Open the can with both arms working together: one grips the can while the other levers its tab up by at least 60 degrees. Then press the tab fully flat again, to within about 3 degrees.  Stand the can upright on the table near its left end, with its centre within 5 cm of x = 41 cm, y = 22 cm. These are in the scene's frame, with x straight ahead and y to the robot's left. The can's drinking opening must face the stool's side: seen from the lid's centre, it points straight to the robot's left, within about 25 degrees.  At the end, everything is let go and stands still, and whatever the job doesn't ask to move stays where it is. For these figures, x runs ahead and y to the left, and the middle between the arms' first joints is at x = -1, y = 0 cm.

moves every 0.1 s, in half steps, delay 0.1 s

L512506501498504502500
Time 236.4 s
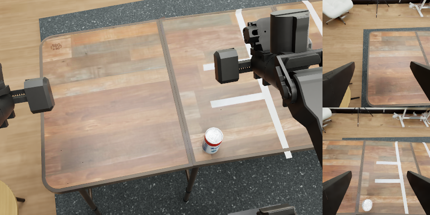C563 R550644360487565575598498519087 L428646338488567573599499517086

L527516500496506501500
L558530498491514504500
L580542499487520505500
L607554498482526506500
L619560499480530506500
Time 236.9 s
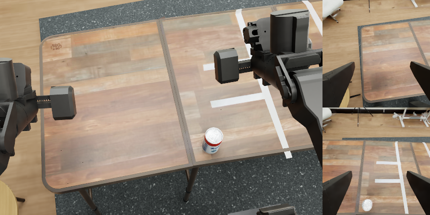C563 R550644360487565575598498519086 L441652338495572569600503505086

L623564500478530508500
L621562499478530508500
L623562498480530508500
L625562498480532508500
L625564498478530508500
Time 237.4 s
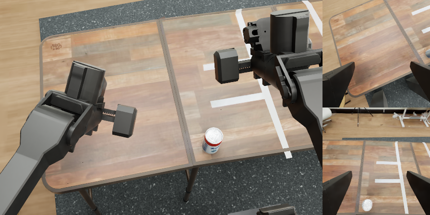C563 R550644360487565575598498519086 L472668337506584554597508477086

L623562500480530508500
L623562500480530508500
L623562500480532508500
L625562498478532506500
L625562498478532506500
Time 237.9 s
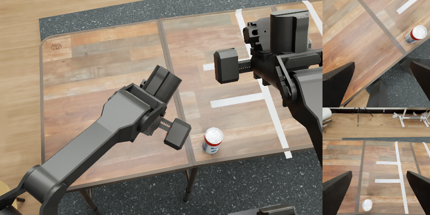C563 R550644360487565575598498519086 L502685336512593536587508451086

L574536499487518503500
L523510499498506502500
L498498502
hold
hold
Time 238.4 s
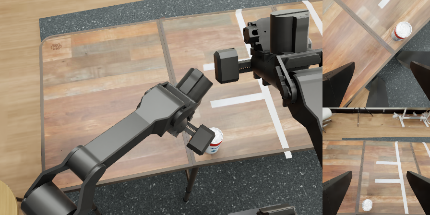C563 R550644360487565575598498519086 L515691336513595527581506441086

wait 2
R516500499500506500500 L510506502498508502500
R533500501500510500500 L524512503496518501500
R571500501500522500500 L551528509493538503500
R600500501500532500500 L573540511491554504500
R615500500500538500500 L586554516489562506500
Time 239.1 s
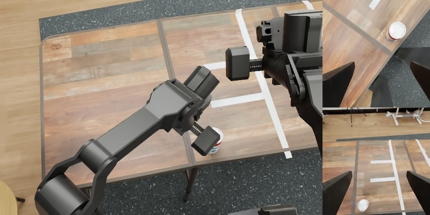C563 R560644360495565576600498508086 L522695337516596521569504428086

R613500499500536500500 L592560520487562505500
R584498499500526500500 L575556522491546504500
R553498499500518500500 L559550521494532501500
R520498500500508500500 L533536517498514500500
R508498500 L516524514
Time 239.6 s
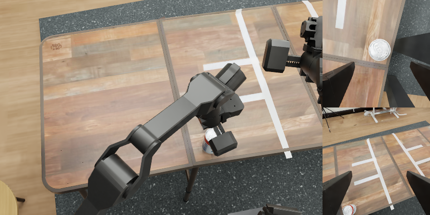C563 R580644360513565575599498485086 L539709341519598505535498406086

L507510504
L504502501
L500500500
hold
hold
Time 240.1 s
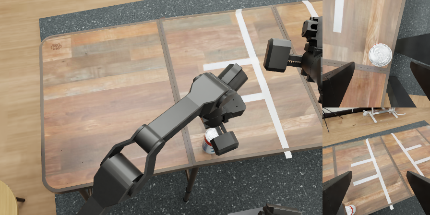C563 R581644360514565575599498484086 L541711342520598505534498406086

L498508502500514498500
L498518502501528496500
L498534502502554492500
L497546503502574488500
L502556502502564490495
L506556501502542492495
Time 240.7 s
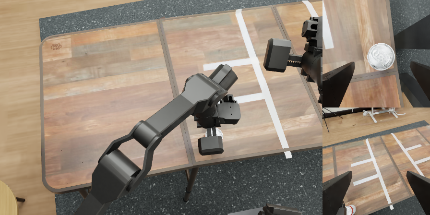C563 R581644360514565575599498484086 L540719343527596496496497400084

L515550499501518496491
L515546497500506498500
L511530496500500500492
L506518499
L502508498500500500460
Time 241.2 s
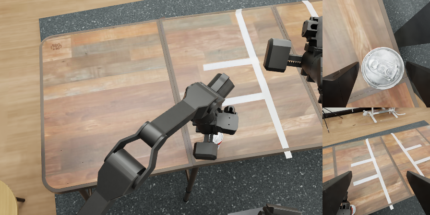C563 R581644360514565575599498484086 L542729342529596493483498402071

L502504500500500500460
L500502500500500500475
L500500500500500500481
L498500500500500500481
L500500500500500500481
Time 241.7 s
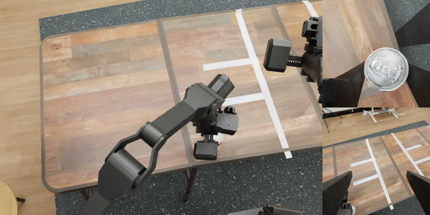C563 R581644360514565575599498484086 L542730342529596493483498402049

hold
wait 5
R488506498502496500500 L498496500
R478512497502494500500 L496492499
R451530492500488500500 L473486502500482500490
R429542487500482500500 L452480506500466500490
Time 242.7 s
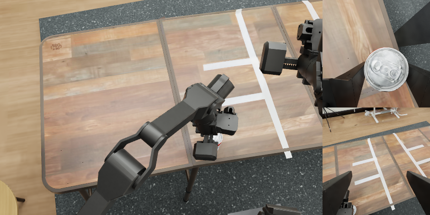C563 R577646360511565575599498487086 L541729342529596493484498401049

R406556482502476500500 L418484511498444500490
R396560480502474500500 L397488513500432498490
R392564479502474502500 L387494513500424498490
R390564479502474502500 L386494515500424498490
R390564479502474500500 L387496511500424498490
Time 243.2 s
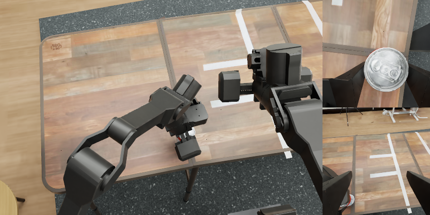C563 R553660355495564577600499508086 L519726345527596509536499407049

R392564479502474500500 L387498513500424498490
R392564479502474500500 L385500512500422500490
R392566479500474500500 L385498512498422500490
R392566479500474500500 L385498510500424498490
R392564479502474502500 L385500510500424498490
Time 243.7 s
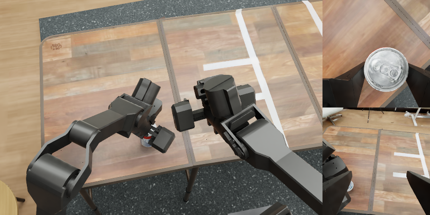C563 R526676349477563574595499531086 L491725348514596524587500450049

R390564479502472502500 L383500510500424500490
R390564479502472500500 L383500512500422500490
R390564479502474500500 L385498512502424498490
R392566479502474500500 L385498510500424498490
R390564479502474502500 L385498510500424498490
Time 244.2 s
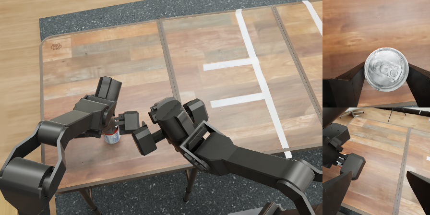C563 R499693344460562567585499552086 L462725350495596528599501515049

R390564479502472502500 L385500510500424500490
R390564479500472502500 L400506509500432500490
R390564479500472500500 L414510508500442500490
R402556481502476500500 L450516504502466498490
R412550483502478500500 L475520503502484500490
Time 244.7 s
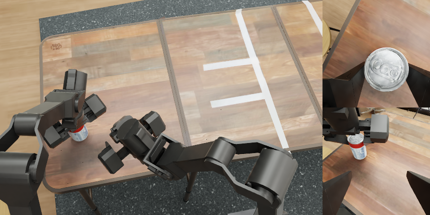C563 R472710339445562556572500570086 L438727353480596521575502566049

R439536487502486500500 L492516500
R461522492500490500500 L498510500
R482508496
R494500501
hold
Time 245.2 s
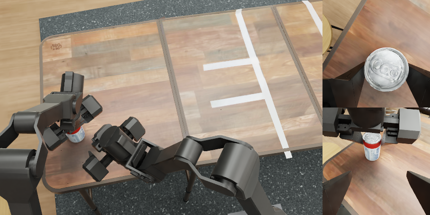C563 R461716337440561551564500577086 L436730353478595520572502569049

hold
hold
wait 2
R498502502502500502500 L500498502500500498514
R496506501 L500500500500500500509
R493512503505500505500 L502494500498500500521
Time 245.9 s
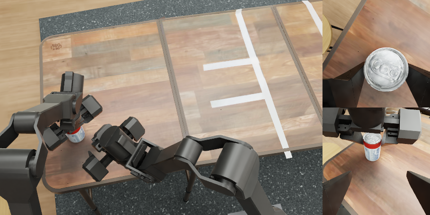C563 R461717337439561551564500577086 L436730353479596520572501569057

R489516504507500508500 L500486500497500497508
R487520505509500508500 L500466502495508495513
R484522507509500508500 L502452500495516493500
R482524506508500510500 L502456502498548498496
R482522506508500510500 L500468502502576500500
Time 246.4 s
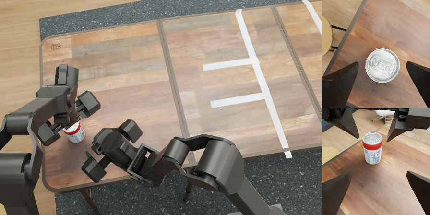C563 R458721338435553554564499577086 L436723353483597519578501562074

R484522507508500510500 L502482500503600505493
R484522507508500510500 L502486500505608505500
R484522507510500510500 L502488500505610503500
R482522506510500510500 L502488500504610501500
R482522506510500510500 L502490498504610499500
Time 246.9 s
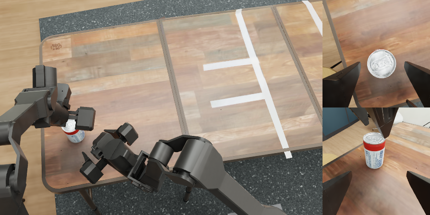C563 R453727340431543558564499577086 L436718353506596528598500481067

R482522506508500510500 L502490498505610495500
R485518505508500510500 L504490499506604491500
R487516505506500509500 L502488498506598489500
R491512504505502505500 L500492498504572491500
R493508503503500503500 L502496498503550495500
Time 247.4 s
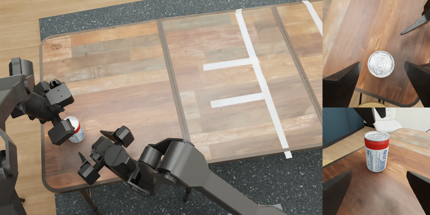C563 R450732341428534561564499577086 L436716353535593514546496412067

R498504502 L502500498500522498500
L502498500500508500500
hold
hold
hold
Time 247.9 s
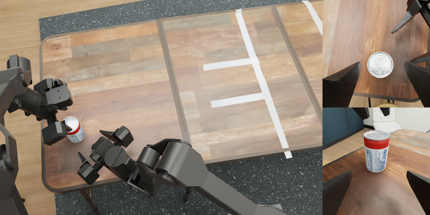C563 R449732342428532561564499576086 L437715352538592509532496405067

hold
R491502502502502502500 L502502502502500500460
R482504506505506505500 L503504503500500500460
R466506517508510510500 L510504502500500500460
R454510525512512513500 L512504502500502500470
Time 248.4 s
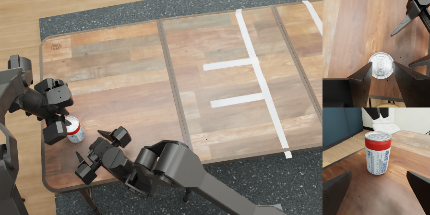C563 R447733343428529563566499575086 L437716353538592509532496405020

R452512533512510513494 L516506503500502498491
R456514536512510513494 L515506505
R464512533508508510488 L517508506500502500500
R471508531507506506495 L515508505
R479504520503502503493 L512508502
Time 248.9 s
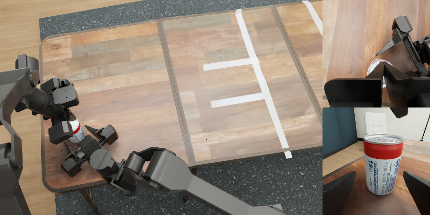C563 R436737351431516571572499570072 L441717354539592509531496405000

R489502514 L507508504
R495502505500500500460 L504512501
R500502502500500500464 L504512501
R500502498500500500476 L502508498
R500502498498500500481 L502506498
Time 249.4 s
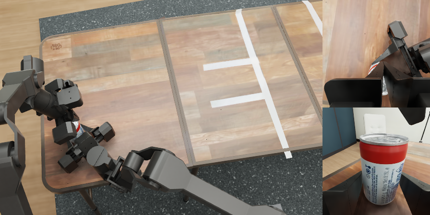C563 R434737353432515572572498569050 L442719354538592509530497405000

R500502500498500500481 L500504498
R500500500500500500481
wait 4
L500504500
L500508502
L500510500
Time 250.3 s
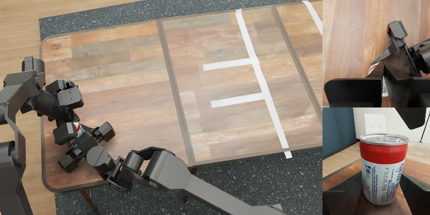C563 R434737353432515572572498569050 L443720354538592509530496405000

L498512500
L496512499
L496510499
L493508496
L487506493
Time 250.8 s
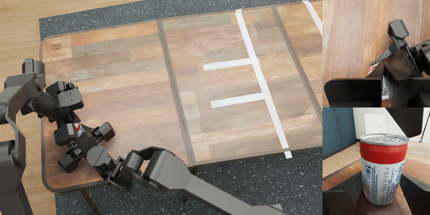C563 R434737353432515572572499569050 L443722354540591509531496405000

L485506495
L483504494
L485498495
L491492496
L490488498
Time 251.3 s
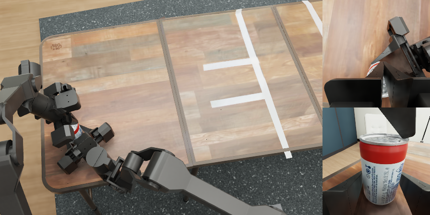C563 R433737352431515571571498570050 L441722353540591509530496405000

R503500505 L490484500
R501500504 L486486499
L482488498
L484492497
L486496497
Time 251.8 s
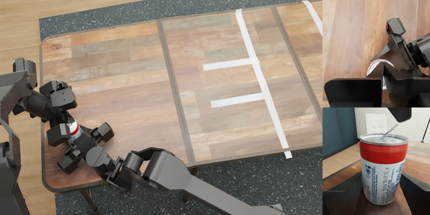C563 R433737352431515571571498570050 L439719353540591509530496405000

L490500498
L494500501
L496502501
L496502501
L494502499
L496502499
L496504499
L496502499
hold
L498504500
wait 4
L500496500
L502490500
L502486500
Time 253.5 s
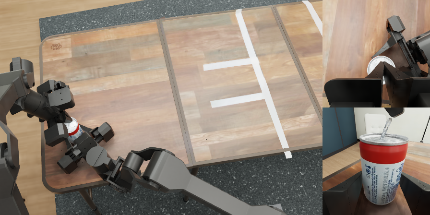C563 R433737353431515571572498570050 L438718353539591509530496405000

L502480502
L492488498
L484498497
L492508498
L506514501
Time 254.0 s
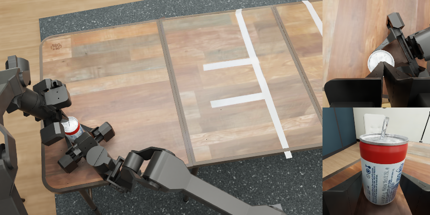C563 R434737353432515572572498569050 L435716352538592509531496405000

L520516504
L519514506
L519514506
L516516503
L512514502
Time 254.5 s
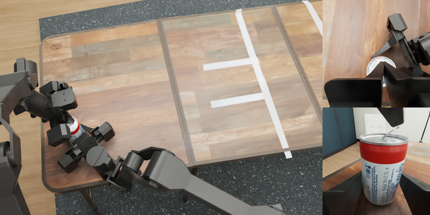C563 R434737353432515572572498569050 L439720353538592509530496405000

L507512504
L506510501
L504506501
L502504498
L502504498
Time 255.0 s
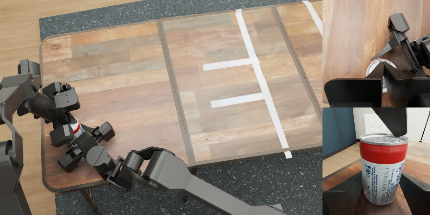C563 R434737353432515572572499569050 L440722354538592509531497405000

L502504498
L502504498
L502504498
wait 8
R502500500500500500514 L498494498498502500514
R502502500500500500508 L497488497498502500506
R502500498500500500520 L491470496500502498508
R501496496500498500508 L484452497
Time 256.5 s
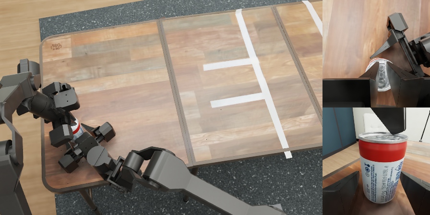C563 R434738353432515572572499569063 L439721353539592508530496405006

R513492486497496497517 L478444495502500500518
R523488478497494497507 L477444493500500500510
R534482466493490494509 L475450493500500500525
R543478460491488492500 L471452492500500500516
R553470460487484485500 L473456490500500498527
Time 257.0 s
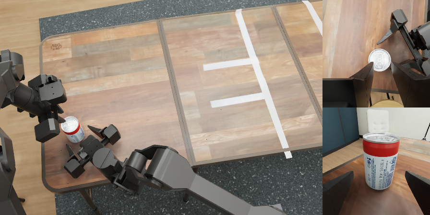C563 R440736348429521567569498573082 L434709352539592508530495405033

R557466463484484480500 L473458492502500498514
R560462466482484478500 L481470494502500500515
R560462466481484475500 L486478497
R546470477485488483500 L496490499
R530480484490492490500 L498494500
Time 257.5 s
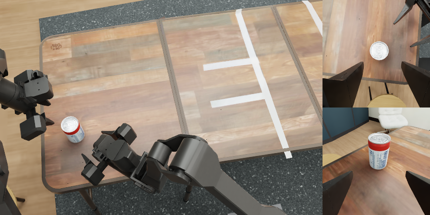C563 R454727338426543553558499582083 L428702351539592509531496405058

R512490492497496495500 L502496500
R503496497 L502496500
hold
R498496502
hold
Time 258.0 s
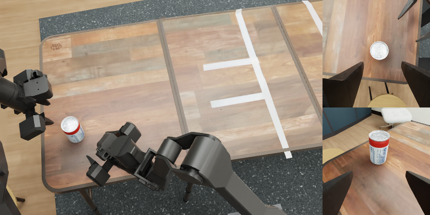C563 R457725337427547550556499583083 L428702351539592509531496405058

hold
hold
hold
hold
hold
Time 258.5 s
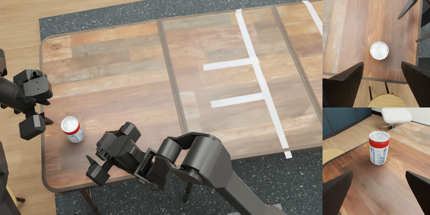C563 R456725337427547550556499583083 L428701351539592509531496405058

hold
hold
hold
hold
hold
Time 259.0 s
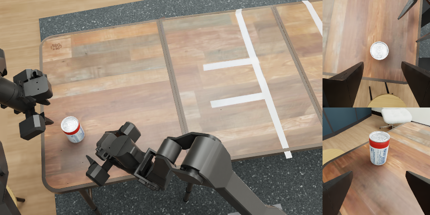C563 R456725337427546550556499583083 L428701351539592509531496405058

done
